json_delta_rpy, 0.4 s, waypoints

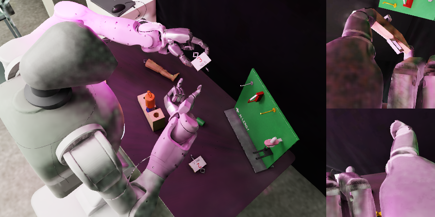R 493 -94 253, 87 31 39, 20 -93 31, 83, tips -61 -49 201, -59 -149 199, -26 -78 97, -6 -81 91, 13 -87 80. L 545 -71 344, 12 -82 -56, 89 -16 42, 62, tips -57 64 195, -60 141 196, -28 80 95, -8 83 91, 11 89 81. Camera -20 -527 1156, 33 39 -86, 77 -64 0

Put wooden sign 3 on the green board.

{"right": {"position": {"x": -0.1, "y": 0.0, "z": 0.1}, "grip": 0.91, "thumb": {"thumb_x": 0.1, "thumb_y": -0.2, "thumb_z": 0.0}, "index": {"index_x": 0.1, "index_y": 0.3, "index_z": 0.0}}, "left": {"position": {"x": -10.4, "y": -1.9, "z": -14.1}, "rotation": {"roll": 20.9, "pitch": -17.7, "yaw": -15.4}, "grip": 0.21, "thumb": {"thumb_x": 0.0, "thumb_y": -0.1, "thumb_z": 0.0}}}
